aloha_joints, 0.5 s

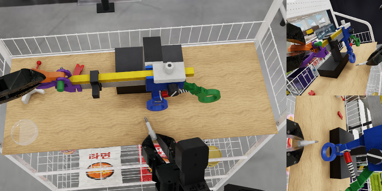R joints -52 -34 107 -106 -84 -20 -59, 470 -4 51, 80 24 -55, 17 -97 -18, 12. L joints -32 61 -32 -84 -55 -52 2, 540 210 239, 50 -79 -35, 12 46 -88, 12. Camera 239 38 774, 43 -3 -90, -8 -100 0
[-0.566, 1.068, -0.567, -1.470, -0.954, -0.899, 0.043, 0.13, -0.911, -0.601, 1.867, -1.856, -1.461, -0.346, -1.030, 0.13]

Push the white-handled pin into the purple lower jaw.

[-0.566, 1.068, -0.567, -1.470, -0.954, -0.899, 0.043, 0.00, -0.732, -0.600, 1.732, -1.896, -1.475, -0.577, -0.855, 0.00]
